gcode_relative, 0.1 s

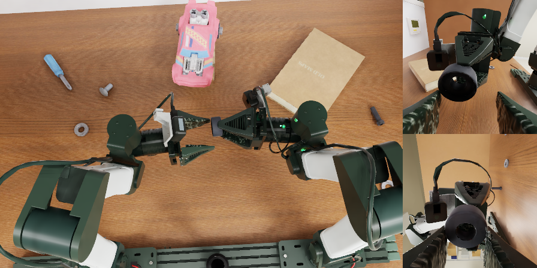R 275 -24 186, 9 100 -1, -2 0 -100, 43. L 265 12 178, 9 -100 -2, -99 -9 5, 63. Camera 16 28 886, 33 -1 -94, -5 -100 -1

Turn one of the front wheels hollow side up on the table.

T1 G91 G1 X1.0 Y-1.0 Z0.6 A0.0 B0.0 C0.0 S32.3
T2 G91 G1 X0.0 Y0.0 Z0.0 A0.0 B0.0 C0.0 S64.1
